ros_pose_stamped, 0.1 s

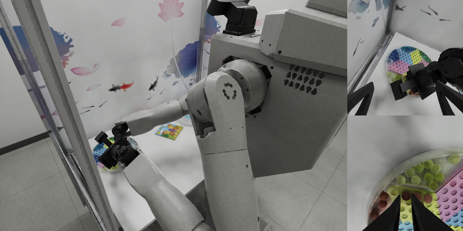R 476 334 37, 3 14 -99, 77 63 11, 16. L 386 403 230, 89 4 -46, 21 -92 34, 89. Camera -262 582 830, 63 -54 -56, -65 -76 0
right_pose: {position: {x: 0.4756, y: 0.3343, z: 0.0372}, orientation: {x: -0.424, y: -0.903, z: -0.069, w: 0.014}}
right_gripper: {position: 0.0157}
left_pose: {position: {x: 0.3857, y: 0.4028, z: 0.2301}, orientation: {x: 0.835, y: 0.183, z: 0.511, w: 0.090}}
left_gripper: {position: 0.0887}

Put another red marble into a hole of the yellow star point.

right_pose: {position: {x: 0.4777, y: 0.3329, z: 0.0460}, orientation: {x: -0.427, y: -0.901, z: -0.067, w: 0.015}}
right_gripper: {position: 0.0156}
left_pose: {position: {x: 0.3858, y: 0.4050, z: 0.2312}, orientation: {x: 0.834, y: 0.184, z: 0.513, w: 0.087}}
left_gripper: {position: 0.0898}
